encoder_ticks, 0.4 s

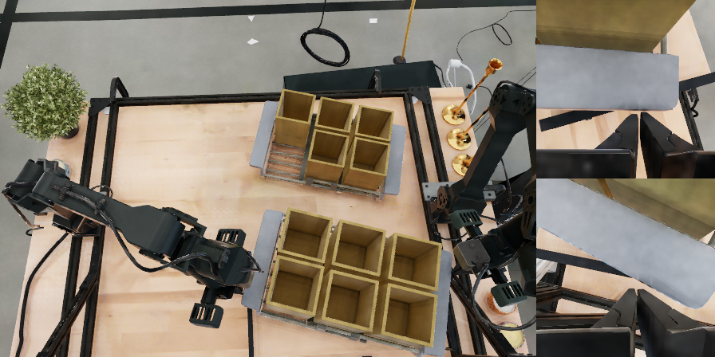R joints 78 59 65 -76 14 64, -181 -373 233, -24 32 -92, 96 22 -17, 0. L joints -23 103 98 -55 5 -12, -201 60 228, -28 -41 -87, -95 27 18, 0. Camera -288 1 1034, 36 -1 -93, -4 -100 0
2935,2720,2791,1178,2211,2773,0,1784,3223,3159,1428,2102,1914,0

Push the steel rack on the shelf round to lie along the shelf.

2913,2717,2790,1180,2197,2739,0,1773,3237,3175,1426,2093,1899,0
